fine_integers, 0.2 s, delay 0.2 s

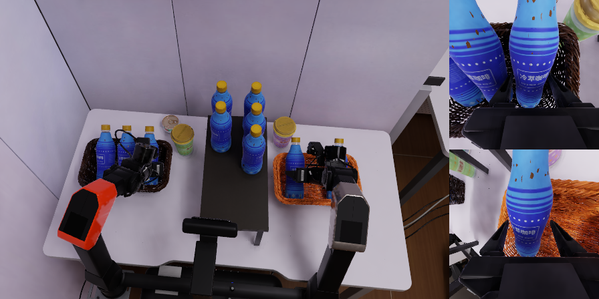R 387 -252 88, 44 53 -72, 33 -85 -42, 82. L 373 258 89, 65 7 -76, 5 -100 -5, 68. Camera -231 -58 1262, 50 4 -86, 9 -100 0
38696,-25187,8771,-25024,-2753,-7303,8172,37299,25797,8913,-28887,-503,-10635,6767

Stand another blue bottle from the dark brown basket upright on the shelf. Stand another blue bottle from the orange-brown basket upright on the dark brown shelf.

38686,-25070,8814,-25103,-2796,-7305,4590,37306,25847,8910,-28878,-497,-10641,4376
